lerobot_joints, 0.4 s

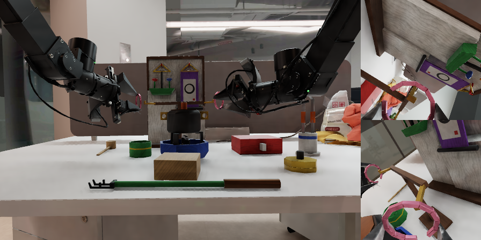R joints 6 134 91 37 -49 23, 588 -111 148, 56 82 -10, 69 -53 -49, 48. L joints -7 126 87 24 24 -107, 606 134 153, 80 -55 -25, 44 23 87, 48. Camera -32 -14 118, 100 3 -3, 3 -100 -2
{"right_j1.pos": 5.7, "right_j2.pos": 134.2, "right_j3.pos": 90.9, "right_j4.pos": 36.8, "right_j5.pos": -49.5, "right_j6.pos": 23.4, "right_grip.pos": 54, "left_j1.pos": -7.5, "left_j2.pos": 126.0, "left_j3.pos": 87.2, "left_j4.pos": 23.9, "left_j5.pos": 23.9, "left_j6.pos": -107.4, "left_grip.pos": 55}

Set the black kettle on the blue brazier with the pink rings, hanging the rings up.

{"right_j1.pos": 7.0, "right_j2.pos": 137.5, "right_j3.pos": 96.6, "right_j4.pos": 34.7, "right_j5.pos": -48.2, "right_j6.pos": 23.6, "right_grip.pos": 4, "left_j1.pos": -8.9, "left_j2.pos": 129.2, "left_j3.pos": 92.1, "left_j4.pos": 22.4, "left_j5.pos": 22.5, "left_j6.pos": -107.9, "left_grip.pos": 3}
